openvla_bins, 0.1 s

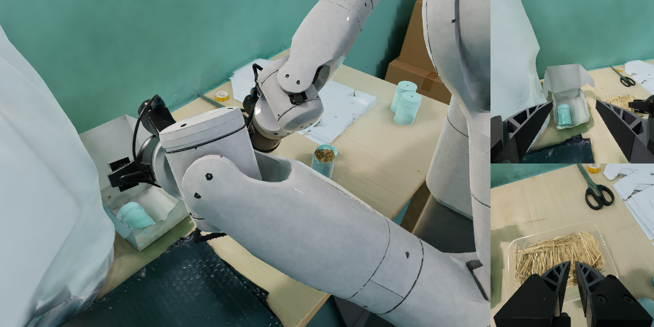R 14 -16 841, -24 35 91, 89 -28 35, 9. L -142 -10 589, -44 -6 89, 84 -37 40, 80. Camera 616, 0 -73 -68

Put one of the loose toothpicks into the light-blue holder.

128 129 129 128 128 128 26 128 128 128 128 128 128 255
